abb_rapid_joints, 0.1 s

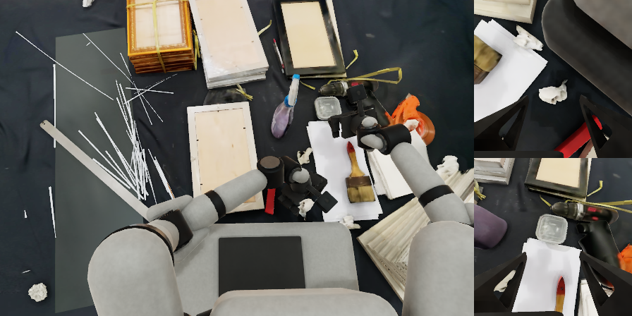R joints -9 46 -22 -93 40 33 1, 521 -283 108, 63 13 -76, 26 -96 6, 89. L joints -12 7 -60 -81 -45 1 -75, 266 -155 53, -38 -32 -87, -65 76 0, 89. Camera 91 78 942, 34 -3 -94, -2 -100 3
T_ROB_R: MoveAbsJ [-9.2,45.9,-22.4,-93.4,39.7,33.4,0.5], vmax, fine, tool0;
T_ROB_R: g_MoveTo 89.2;
T_ROB_L: MoveAbsJ [-12.2,7.4,-59.5,-81.5,-45.0,0.9,-75.0], vmax, fine, tool0;
T_ROB_L: g_MoveTo 89.0;

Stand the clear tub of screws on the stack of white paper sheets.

T_ROB_R: MoveAbsJ [-8.3,36.7,-19.2,-87.6,41.0,31.8,7.5], vmax, fine, tool0;
T_ROB_R: g_MoveTo 89.8;
T_ROB_L: MoveAbsJ [-12.2,7.5,-59.7,-81.7,-45.1,0.1,-74.8], vmax, fine, tool0;
